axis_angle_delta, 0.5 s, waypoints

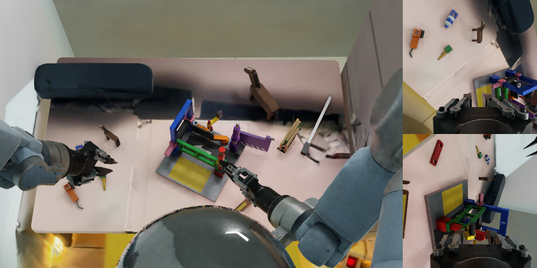R 434 -98 120, 74 51 -43, 27 36 89, 40. L 447 155 174, 25 -44 -86, 64 -59 48, 20. Camera 5 8 1215, 43 -5 -90, -11 -99 0

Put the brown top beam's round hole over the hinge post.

right position: -2.7 -1.8 1.3; rotation: -0.23 0.84 0.49 14.3; gripper: 3.3
left position: 0.0 0.0 0.0; rotation: -0.67 0.36 -0.65 0.1; gripper: 2.2
